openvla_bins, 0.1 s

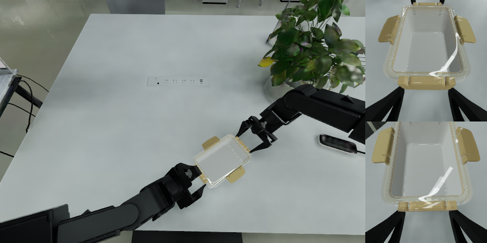R 213 80 567, -60 67 43, -53 -74 42, 63. L 45 177 517, 69 -10 72, 54 74 -41, 62. Base. Camera 593, 0 -49 -87

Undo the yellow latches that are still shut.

128 127 127 136 139 122 131 127 128 127 120 116 134 133 128 128 128
